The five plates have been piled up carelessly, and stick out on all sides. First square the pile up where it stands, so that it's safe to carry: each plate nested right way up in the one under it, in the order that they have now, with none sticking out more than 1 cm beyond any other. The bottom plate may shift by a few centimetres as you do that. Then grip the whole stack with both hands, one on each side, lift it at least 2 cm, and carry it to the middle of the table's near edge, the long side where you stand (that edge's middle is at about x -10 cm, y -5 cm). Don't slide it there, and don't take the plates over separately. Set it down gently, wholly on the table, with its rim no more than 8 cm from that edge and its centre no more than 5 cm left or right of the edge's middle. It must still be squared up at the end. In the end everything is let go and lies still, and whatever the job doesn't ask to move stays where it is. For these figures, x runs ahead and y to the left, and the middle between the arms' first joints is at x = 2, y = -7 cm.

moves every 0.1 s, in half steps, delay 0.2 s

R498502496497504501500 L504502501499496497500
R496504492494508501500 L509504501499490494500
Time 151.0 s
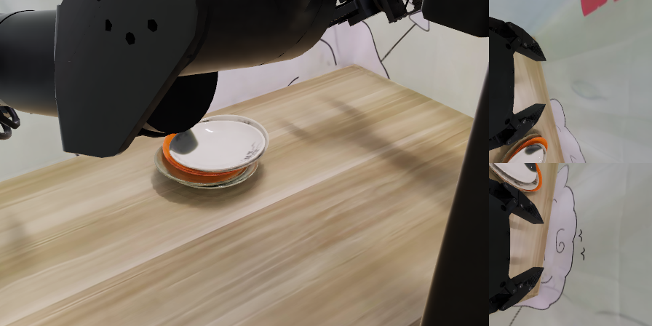C534 R528593501444558559571497570103e612519401 L412593420472557577594499535103e498523326

R490506486489518502500e497502501 L521508505498480489500e515494493
R488510479483524503500e494502501 L531512507495474482500e520494492
R481510475482522502500 L540514509494476481500
R480510476481526504500 L536512511495472482500
R477508477482530505500 L540512513496468481500
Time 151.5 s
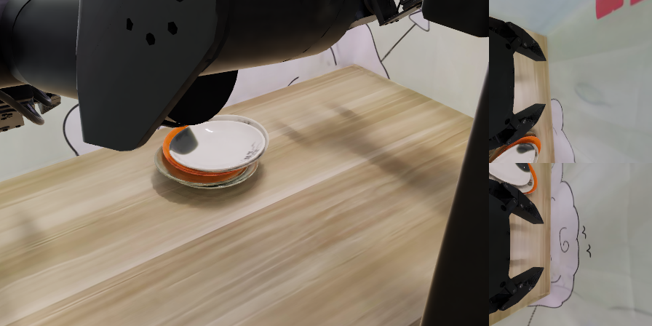C534 R528596498453564561581504559103e610519400 L416595420465563569586492550103e501522326

R480510476482530505500e473508496 L540510513498468479500e508498498
R481510475481528504500e484508509 L539512510496472481500e499498494
R486512478482524502500 L537514506494472481500
R480512476481528504500 L538514509495470479500
R481514475481528504500e488510521 L536510515496470481500e494504505
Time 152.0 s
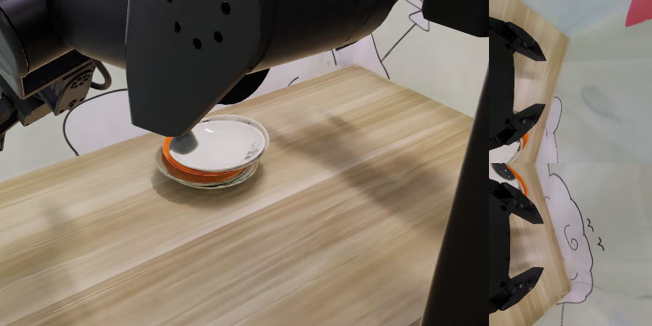C534 R525600491468574559593514533103e602521397 L425600421459573555565481574103e506523329

R480514476482526505500e490510525 L532512513495472482500e489504505
R484516477482526502500 L532514510495472482500
R483516476482526502500 L535514510495470482500
R480514476482528502500e483510525 L537514513496470481500e491506513
R483514476482528502500e485510529 L538516512496470481500e486508513
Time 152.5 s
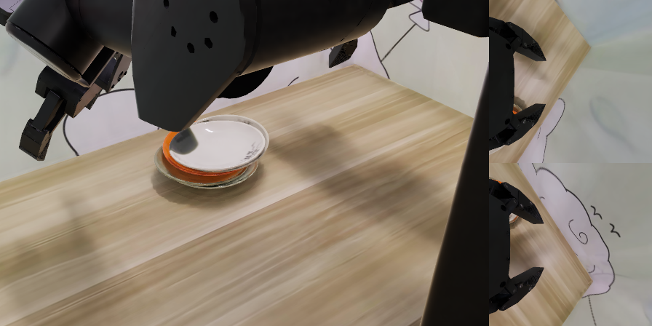C534 R522604485481584552598520504103e597524400 L434603422460583538537477590103e506524332

R482514477482526502500 L533516508495470482500
R483516476482526502500 L536516511495472479500
R480514476481528504500e481510528 L537514513495470479500e485510521
R481514475481528504500e483508532 L534514514496470481500e481508521
R483512479482526502500 L535516512495472482500
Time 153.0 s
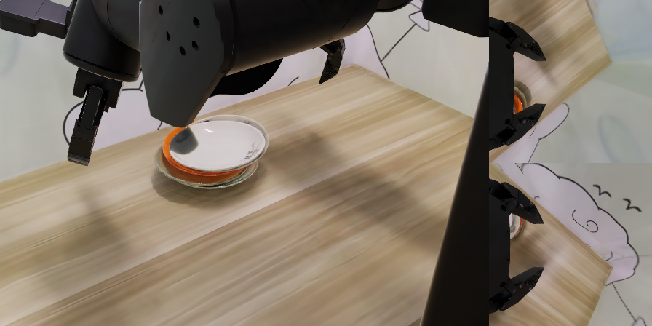C534 R518608478492592539595519474103e592526405 L443608423467591523505477597103e505525337

R483514476482526502500 L532516510494470481500
R480514476482528502500e477506530 L537514516496470481500e482508526
R481514475482526502500e479506534 L536512515496470481500e477508526
R483514479482526502500 L534514511494472481500
R486514478482526502500 L531512512495472482500
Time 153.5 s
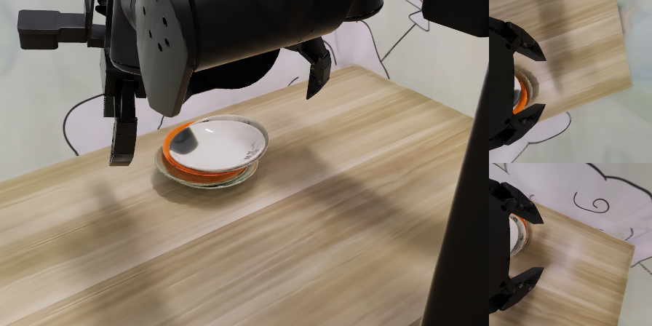C534 R514612471498597523583514447103e586528411 L453612425479597510472484595103e502527343

R485510480484522501500 L531510514497474483500e482506526
R487508486490516500500 L522508510498482489500e479504517
R488506489492514502500 L512506508497488493500
R491506489492512502500e493502524 L512506504497488493500
R492504490492510502500e495502525 L517506507498488492500
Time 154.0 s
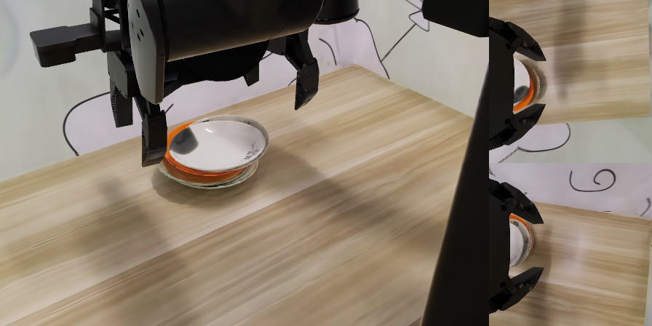C534 R512615466500600509571506429103e581528417 L460615426492600503450493587103e498529349

R495504494493508500500 L515506506498488492500e477502508
R496504495496506499500 L511502505499492494500e471502504
R496504492496508499500 L505502503498494496500
R495506489493510500500e499500529 L508504503497490493500
R495504494494506501500e503500531 L507502505499492494500e485502507
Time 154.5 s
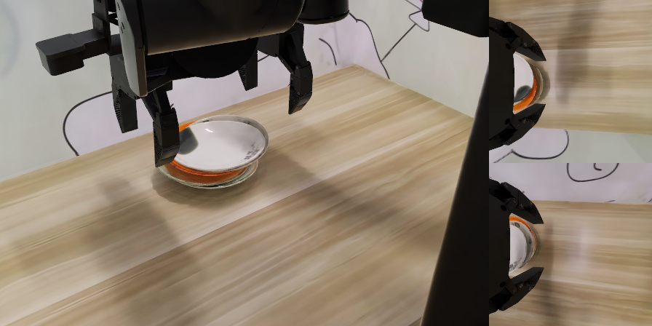C534 R510616464500600503564502423103e579528420 L463616427498600501442498581103e495529351

R500500507 L502500504e483500500
hold
hold
hold
hold
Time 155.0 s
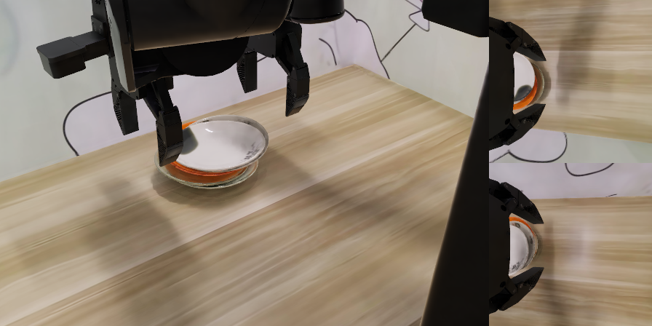C534 R510617463500600500561500421103e579528423 L464617427500600500438500579103e493529352

hold
R496508499 L496510499
R490516498 L491518499
R486542495 L491542499
R488562496e476498527 L493562500e465500515
R496548495e484498533 L498548499e460500511
R499546504 L492546502
R493556500 L499556509
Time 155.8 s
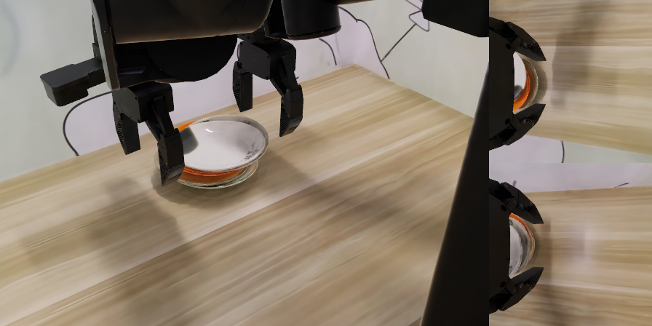C534 R508626462499600499561500421103e575528426 L464626427502600500438501578103e490529355

R496540492 L507540505
R487518491e481496521 L512518511e480498515
R479512488e480494522 L516512519e479498517
R479504492 L514506519
R477500487 L517500521
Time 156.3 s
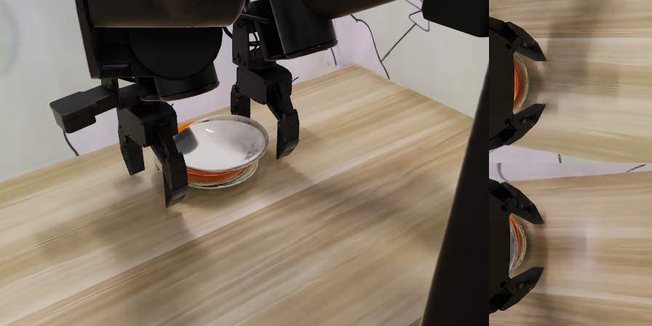C534 R506636460500600500561500421103e570527430 L465636428501600500438501578103e486529359

R475496483500500500495 L521496519502502501495
R479494488502500501495 L517494517502502501495e486498510
R483490493502498501487 L514492512500500500487e477498506
R487488491500498500489 L502488511501502503489
R486486493499500502483 L505486511502502501483
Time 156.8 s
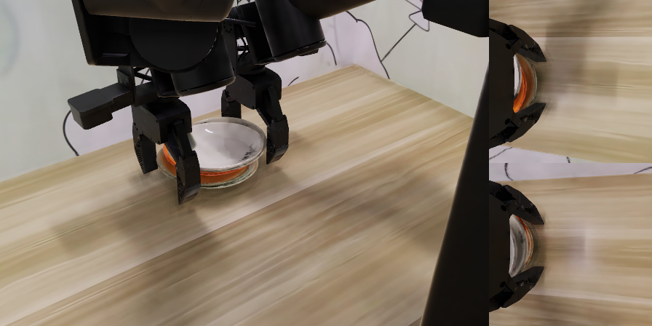C534 R502636458500600501561500421099e566526432 L469636431501600499438501578099e484529362

R487486494499500502487e502498521 L507488507501502498488
R492488494499500502482e503496524 L505490506501500498482e481498499
R492488504502496501487 L502492504500500500487e477498498
R493490500502498501482 L497490505501502503482
R493490495500500500487 L501490506502502501488
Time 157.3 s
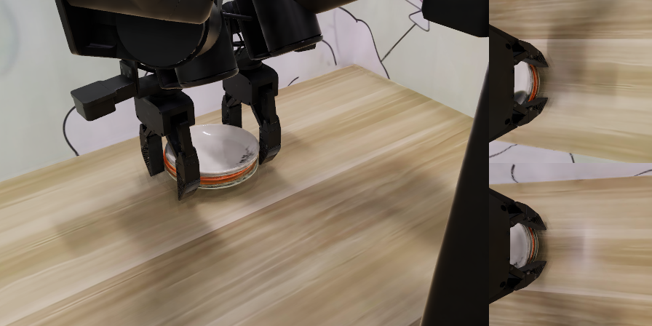C534 R501634457500600500561500421077e566526435 L470634432501600499438501578076e481529362

R493492495499498502488 L504492505503502499488
R493494493499498502493e502496518 L504494505501502498493
R493496493499498502495e500496517 L507496505e485498504
R490494493 L505498506e485498504
R491496492 L504496508
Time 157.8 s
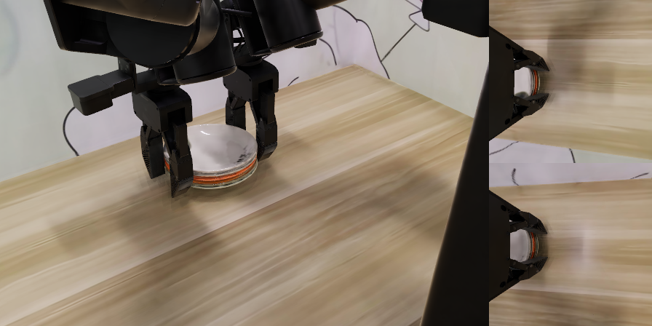C534 R501632457501600501560500420060e567525437 L469633432500600499438501579059e479528362

R491496492 L507498507
R491498492 L508498506
R493498493 L507498505
R493498493 L507498505
R493498493 L507498505
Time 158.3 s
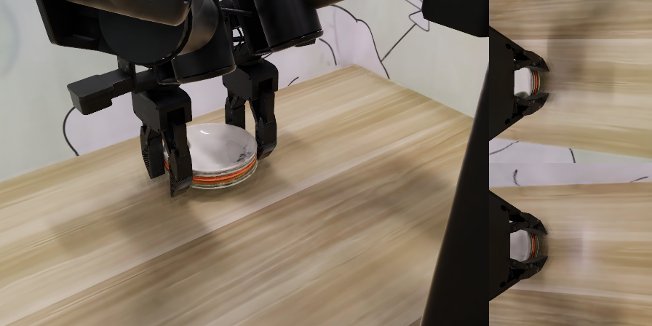C534 R501632458501600501561501421058e567525438 L469632432500600499439500579058e478528362

R495498494 L505500503
R496500495 L503500502
R504502501499500502510 L495502497503500499510
R514502507499498502510 L487502491503502499510
R521498512500490507511e546500529 L480498484506510499510e462494467
R526496518502484511506e567498537 L472496478510516500506e452492447
R526490523506476516500 L468492476516524501500
R521486515504472519500 L477490474518528498500
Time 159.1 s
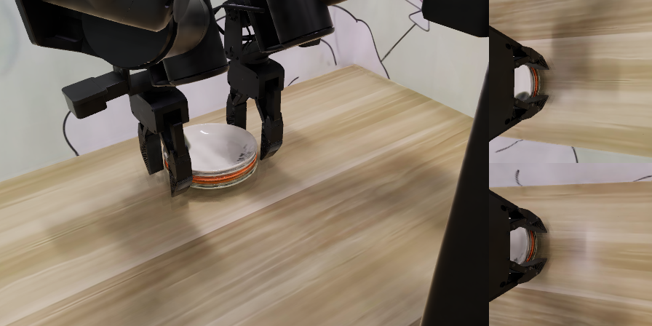C534 R503632459496600500565503424068e573525441 L468632432502600505443497582068e474527357

R523488509502472518500 L478490472518528498500
R519488508504472519500 L475490476519528501500
R517488507504472519500 L480490479517528500500
R520490506504474519500 L482490480518528498500
R517488507504474519500 L480490484518528498500
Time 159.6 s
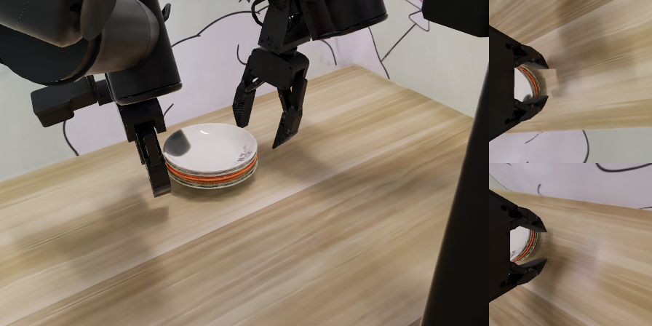C534 R505628462477597500580519444070e592522449 L465628430508597523466481592071e463523342

R517488507502472518500 L478490480517528500500
R516488509504472519500 L478490482519528501500
R515488513505472521500 L478492482517528500500
R514488512504472519500 L480492484518528498500
R516490516505474518500 L476490486518526498500
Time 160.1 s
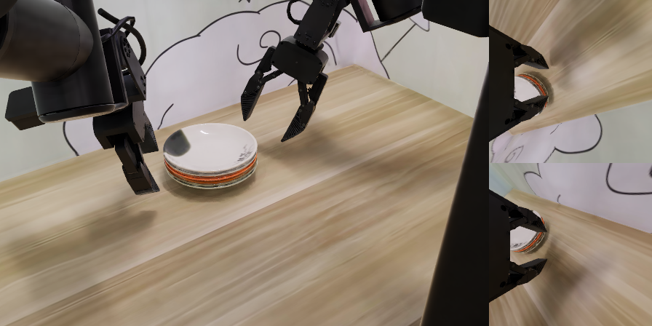C534 R507624462458590493586538467070e604516456 L464624429519590538492463592071e452516334

R511494515505474518500 L479494488517526500500
R507498507505472518500 L483498496519528501500
R501502506506472519500e491494513 L490502500519528501500
R496504502505474518500e483500510 L492504504519528501500e489502529
R492504502505476518500 L496504509520528499500
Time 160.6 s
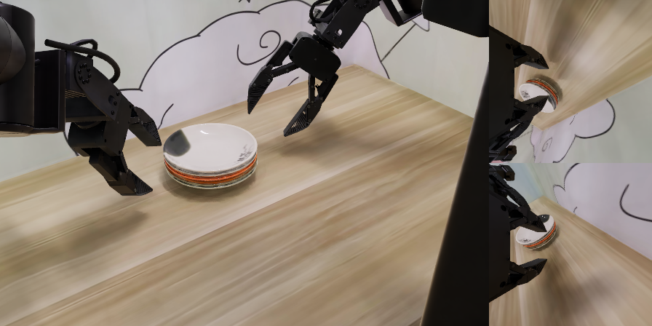C534 R507621461444581482583555491070e606512462 L465621428534581548515445582071e445512335

R487502501505474521500 L499504516521524498500
R490506498504472519500 L500504514520526499500
R488506499504472519500 L501502513520528499500
R487504501504474519500 L499502516520526499500
R490504500505476518500 L497502518517524500500
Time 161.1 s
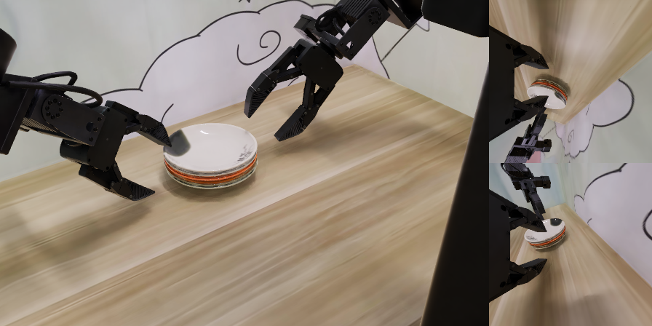C534 R505621458435570469570571513070e599512465 L468622430550570551533430563071e443513345

R493504503503486509500 L495500514512516501500
R492502502503486509500 L495500514512516501500
R490502498504480515500 L500502510516520499500
R492502502504484512500 L499502512513516499500
R495502504503488507500 L495502511509512501500
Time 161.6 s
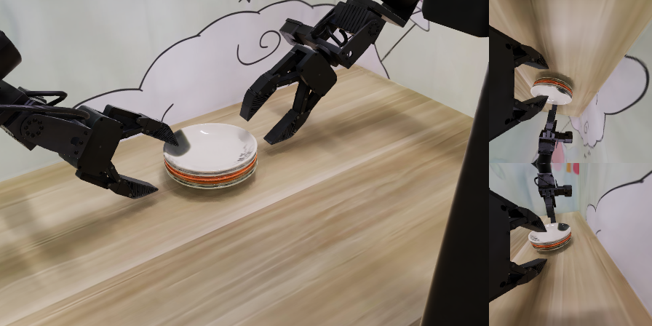C534 R502622456433561457554579527070e589513467 L470622432562561549543421544071e443513356

R497504505503490507500 L494500508509510501500
R495502507502494504500 L493500507506504502500
R500502507 L491502503
R500500507 L490502500
R501502506 L491500499
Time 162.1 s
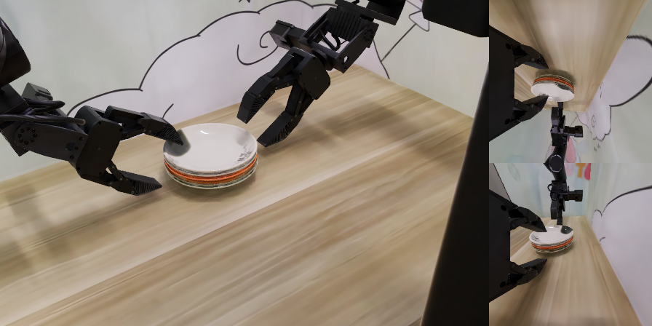C534 R500622455434557451546582533070e582513467 L471622434567557548546418534071e444514363

R501500506 L490500500
R501500506 L491500499
R501500506 L494500498
R502500504
hold
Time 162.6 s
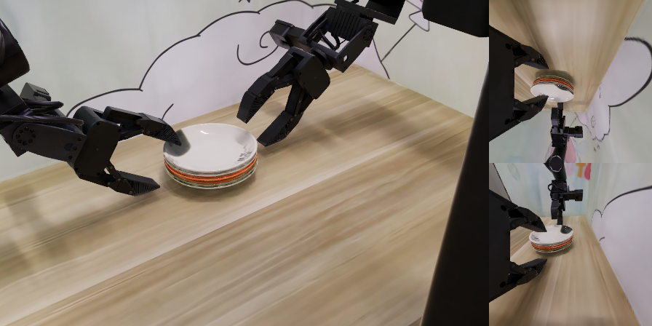C534 R500622456434557452546582533070e582513467 L470622434566557548546418534071e444514363

hold
hold
hold
R493506495 L507506505
R488512492 L512512508
R483518486500500500491 L520518514500502500490
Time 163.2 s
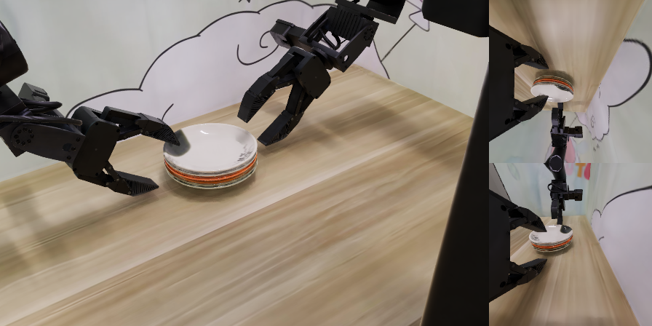C534 R501622456434557452547582533070e581513467 L470622434566558548546418534071e445514364

R482518487500500500491 L520518516500502500490
R485516487500500500493 L519512515500500500493
R487510491500500500488 L515508513500500500488
R487508491500500500489 L513506509500500500489
R488506492500500500492 L515506510500500500492
